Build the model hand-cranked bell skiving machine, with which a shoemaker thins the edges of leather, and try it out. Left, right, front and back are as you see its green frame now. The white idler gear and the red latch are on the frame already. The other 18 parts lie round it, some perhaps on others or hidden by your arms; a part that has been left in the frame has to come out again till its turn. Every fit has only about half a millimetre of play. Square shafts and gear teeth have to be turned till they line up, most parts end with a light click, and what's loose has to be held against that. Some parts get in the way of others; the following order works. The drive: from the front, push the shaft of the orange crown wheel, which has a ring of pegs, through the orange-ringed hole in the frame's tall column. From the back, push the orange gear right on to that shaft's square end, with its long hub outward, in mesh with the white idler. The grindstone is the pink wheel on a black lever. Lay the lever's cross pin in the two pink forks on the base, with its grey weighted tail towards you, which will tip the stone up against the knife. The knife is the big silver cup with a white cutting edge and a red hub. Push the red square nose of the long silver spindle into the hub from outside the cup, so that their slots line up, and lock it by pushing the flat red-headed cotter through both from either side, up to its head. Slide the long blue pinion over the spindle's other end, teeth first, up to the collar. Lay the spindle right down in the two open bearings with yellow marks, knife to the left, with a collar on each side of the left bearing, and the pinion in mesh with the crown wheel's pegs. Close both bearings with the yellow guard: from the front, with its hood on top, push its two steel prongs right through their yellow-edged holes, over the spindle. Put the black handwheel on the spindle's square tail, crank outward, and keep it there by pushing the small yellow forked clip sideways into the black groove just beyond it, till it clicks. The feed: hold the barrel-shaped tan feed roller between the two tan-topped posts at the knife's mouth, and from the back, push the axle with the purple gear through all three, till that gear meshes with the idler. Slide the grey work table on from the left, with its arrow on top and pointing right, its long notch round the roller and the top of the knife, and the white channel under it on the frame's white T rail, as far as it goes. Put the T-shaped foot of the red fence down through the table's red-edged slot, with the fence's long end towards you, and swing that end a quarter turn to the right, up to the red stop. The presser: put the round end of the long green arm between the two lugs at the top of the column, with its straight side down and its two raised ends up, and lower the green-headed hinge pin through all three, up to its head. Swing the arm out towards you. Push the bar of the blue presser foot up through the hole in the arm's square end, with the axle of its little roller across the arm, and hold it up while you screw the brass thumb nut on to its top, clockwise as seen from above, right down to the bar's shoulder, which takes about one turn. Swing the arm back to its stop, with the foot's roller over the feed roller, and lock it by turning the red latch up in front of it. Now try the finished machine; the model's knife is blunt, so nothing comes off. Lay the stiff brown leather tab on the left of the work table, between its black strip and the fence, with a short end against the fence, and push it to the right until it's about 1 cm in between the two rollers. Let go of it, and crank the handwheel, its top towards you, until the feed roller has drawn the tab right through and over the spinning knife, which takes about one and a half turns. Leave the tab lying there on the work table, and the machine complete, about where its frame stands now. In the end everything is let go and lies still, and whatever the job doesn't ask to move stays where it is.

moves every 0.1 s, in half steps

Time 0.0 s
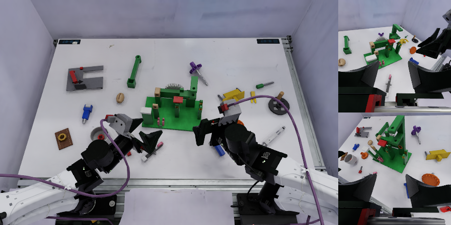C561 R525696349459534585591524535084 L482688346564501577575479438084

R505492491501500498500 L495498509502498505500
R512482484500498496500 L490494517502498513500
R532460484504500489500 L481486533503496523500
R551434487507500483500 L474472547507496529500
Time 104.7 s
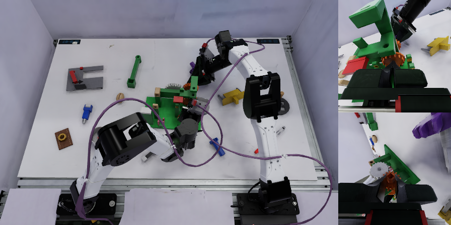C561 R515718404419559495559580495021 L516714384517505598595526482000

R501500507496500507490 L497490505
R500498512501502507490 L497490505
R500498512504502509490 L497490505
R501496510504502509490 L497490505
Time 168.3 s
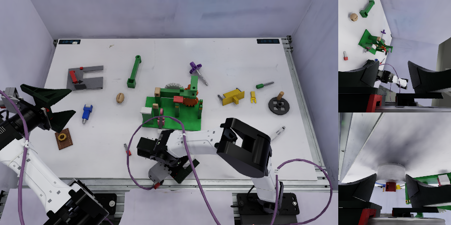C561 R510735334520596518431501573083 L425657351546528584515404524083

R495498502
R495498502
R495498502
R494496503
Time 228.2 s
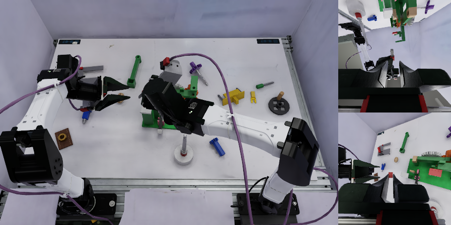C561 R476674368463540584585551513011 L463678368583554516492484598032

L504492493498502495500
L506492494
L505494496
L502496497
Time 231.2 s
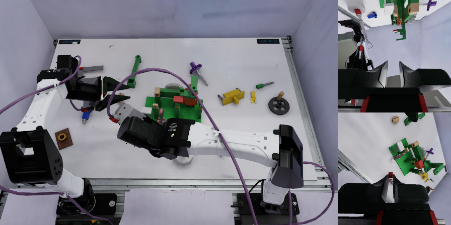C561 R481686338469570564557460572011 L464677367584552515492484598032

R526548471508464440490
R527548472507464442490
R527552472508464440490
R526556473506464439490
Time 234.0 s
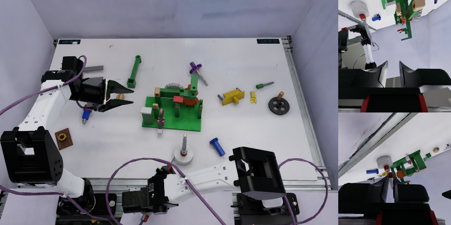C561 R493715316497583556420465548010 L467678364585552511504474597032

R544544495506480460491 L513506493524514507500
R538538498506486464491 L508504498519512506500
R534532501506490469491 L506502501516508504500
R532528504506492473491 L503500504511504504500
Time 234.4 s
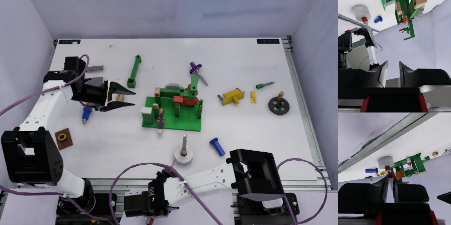C561 R494717315499582557415469544010 L468679363584553510508469595032

R532526504507494476491 L502500505510502503500
R530524503506494478491 L502500505510502503500
R532524504507496476491 L502498505510502503500
R529522502505496480491 L503498504508502502500
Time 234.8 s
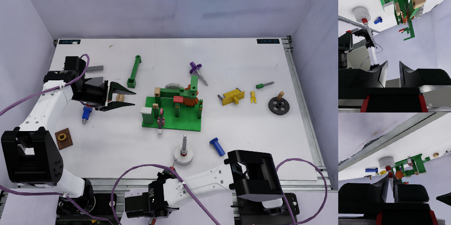C561 R496719315502582558413473542010 L468679363584553510509467594032

R520516502503498486491 L503498504
R515504502503498490491 L501498503
R506498501
R502496501
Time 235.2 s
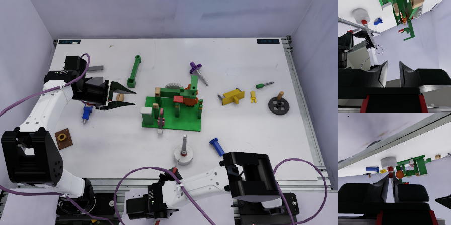C561 R498720315506580559412477541010 L468679363584553511510465593032

hold
hold
hold
R506510494499490490491 L508502493512510502500
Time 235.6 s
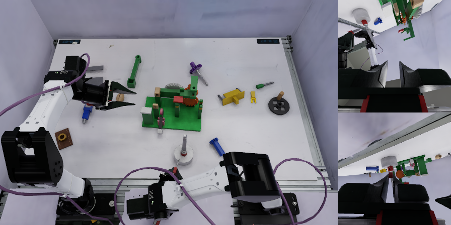C561 R498720315506580559411477540010 L468679363584553511510465593032

R513522489498480478491 L518506485525520505500
R521532487500472468491 L524510477535528508500
R527538485500468463491 L525514475539532508500
R525530500500472468491 L524520474542534507500
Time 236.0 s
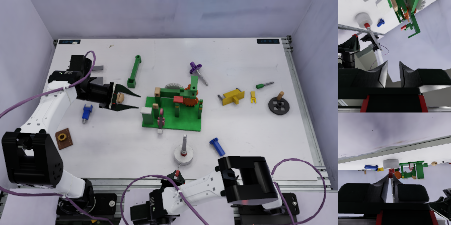C561 R501724313511579560405491529010 L472679360584554508523452585032

R521520516499478477491 L521524475542534507500
R513510526498488487491 L521528475542534507500
R503504527497494496491 L519526474543534508500
R496500523 L518526476544534507500
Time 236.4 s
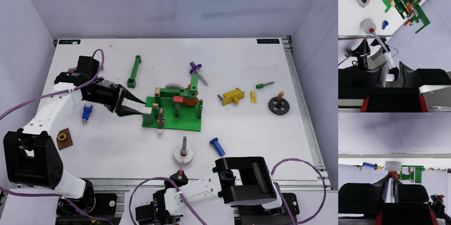C561 R504727315514578561402501521010 L475682356583556505538438569032

R493496517499500506491 L517526478544536507500
R494496510499500506491 L516526479544536507500
R494494506499500506491 L518528480544536507500
R496494507499502506491 L516528479544536507504
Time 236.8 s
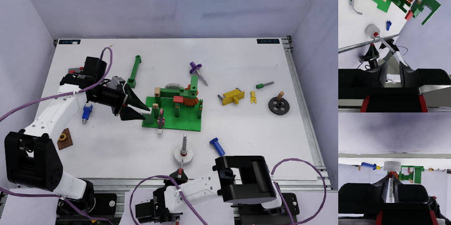C561 R504727316514578561402502520010 L479684353582557502550427547032

R497494505500502509491 L516528479545536505500
R497494505500502509491 L514526483545536505505
R497494505499502506491 L514526483546536503500
R495490502499502506491 L515526485546536503500
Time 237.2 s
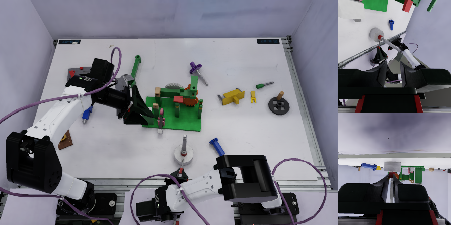C561 R504727317513578561402500521010 L482687349581558499557421521037

R495494502 L515528485546536503500
R496496500 L514526487546536503500
R497498498 L514526487546536500500
L513526489546536500500
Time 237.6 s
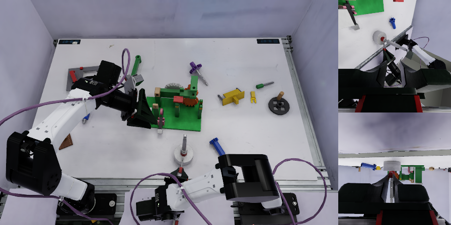C561 R504727317512579561402499521010 L484690346581559497559419494037

L515526490546536500500
L517524491546538500500
L516524493547538501500
L516524493547538499500
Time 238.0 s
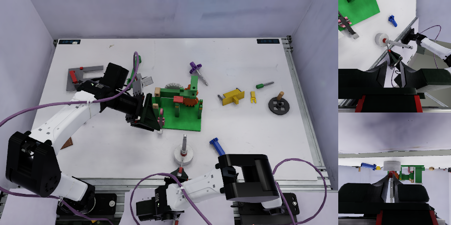C561 R504727317512579561402499521010 L487692344580560494555423467037

L515524494547536499500
L515524494547536499505
L516520495547536499505
L518520496548536497500
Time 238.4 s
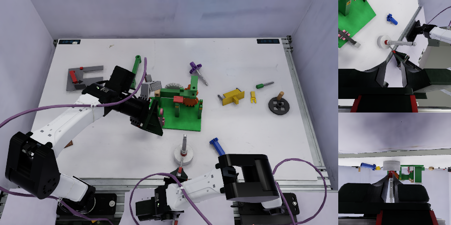C561 R503726317512579561402499521010 L490694342579561492547432443041

L518520496548536497500
L518520496546536496500
L520518497546538496500
L521516500546538496500
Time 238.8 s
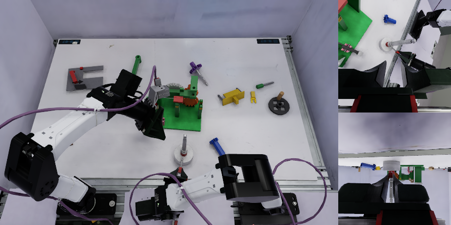C561 R503726317512579561402499521010 L492696340578561490533445423041

L522518498546536496500
L522518498546536496500
L523518497547536494500
L524514498547536494500
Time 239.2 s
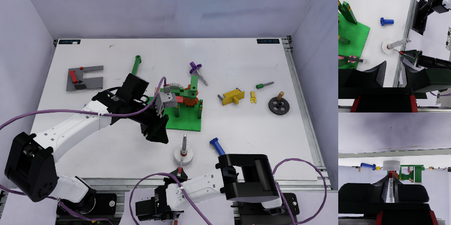C561 R503726317512579561402499521010 L496698338578562488517461409041

L526514499548536492500
L530514501546536491500
L531514499546536491500
L532516500541532493500
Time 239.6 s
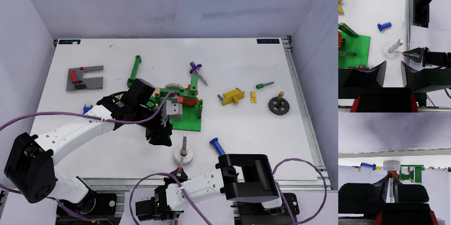C561 R503726317512579561402499521010 L500699336577562486498480402041

L532518500535526495500
L530518501528520495500
L524520502523514497500
L520520505515510497500
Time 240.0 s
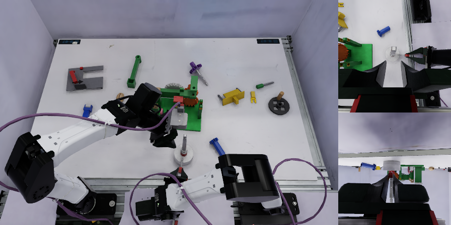C561 R504726317512579561402499521010 L503700334578562486487494401041

L519522504510506499500
L519524504507504499500
L521528500
L518530501502502501500
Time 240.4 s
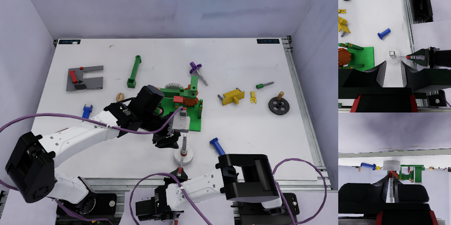C561 R504726317512579561402499521010 L506701334578561486483499401041

L512528502
L507524504
L504520505
L504520505
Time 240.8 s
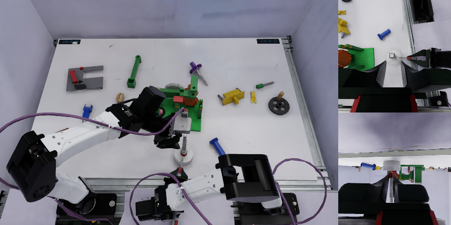C561 R504726317512579561402499521010 L507702334578561486483500401041

L503520504
L502520501
L500514500
L502504501
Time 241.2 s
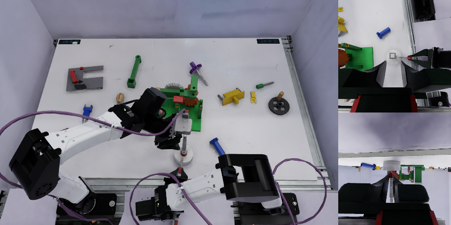C561 R504726317512579561402499521010 L507704334578562486483499401041

hold
hold
hold
hold
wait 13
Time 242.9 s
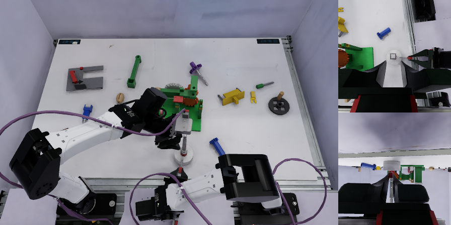C561 R504726317512579561402499521010 L507704334578561486483499401041

hold
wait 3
L500514491498500503500
L502528485496500507500
L501530487496500507500
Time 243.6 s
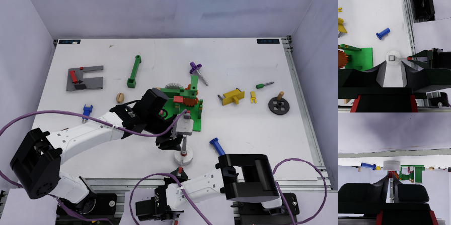C561 R504726317512579561402499521010 L508705333577562485483498402041

L499528490496498507500
L495522497
L494516499
L494516499
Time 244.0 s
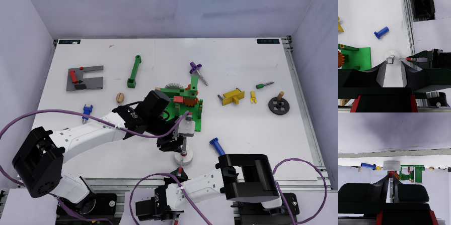C561 R504726317512579561402499521010 L508706333576563485483497401041

L495514497
L502518501501500498500
L507522504502500497500
L511526504503500495500
L516522504505502496500
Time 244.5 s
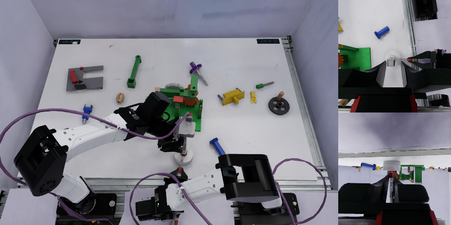C561 R504726317512579561402499521010 L509709333577563486484497401041

L516518504505502496500
L514514503505502496500
L511516504
L509518500
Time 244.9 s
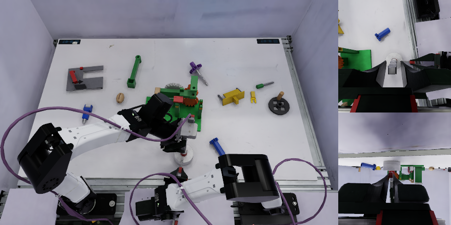C561 R504726317512579561402499521010 L511711334578562486483499402041

L507520499
L504518497
L501512498
L500508500
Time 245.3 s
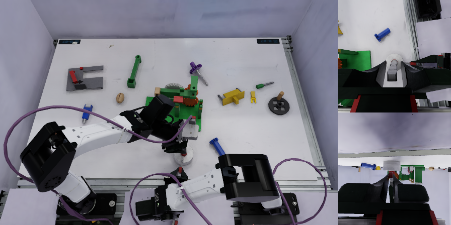C561 R504726317512579561402499521010 L512712334578561486483500402041

L498506499
L497508498
L497508498
L497506498499500502460
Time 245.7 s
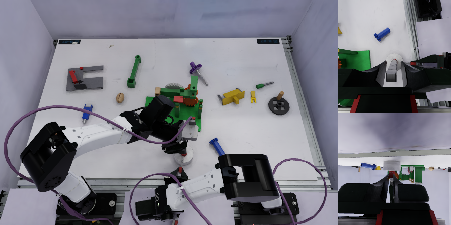C561 R504726317512579561402499521010 L512713333578561486483500402035

L500500500500500500460
L500500500500498500471
L500500500500500500488
L500500500500500500488
